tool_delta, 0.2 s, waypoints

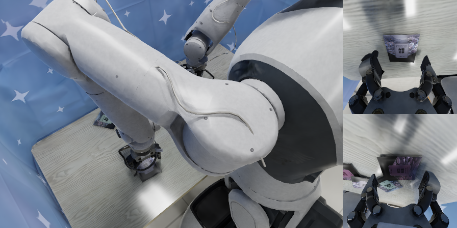R 101 808 695, 2 100 -8, 36 7 93, 104. L -87 799 365, -1 100 0, 86 1 50, 92. Camera 833, 0 81 59, 100 0 0

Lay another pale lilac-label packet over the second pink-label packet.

R478553454499501500488 L501501522500500499499
